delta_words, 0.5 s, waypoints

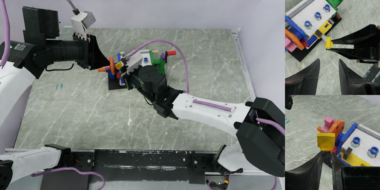R -80 530 326, -67 18 71, 73 4 68, 15. L -132 451 322, 69 55 47, 70 -37 -61, 32. Camera 720, 0 92 39, 100 0 0

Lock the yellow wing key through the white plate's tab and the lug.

R left 5 up 17 away 1 tipaway 2 tipleft 3 close 15 L tipaway 0 close 1
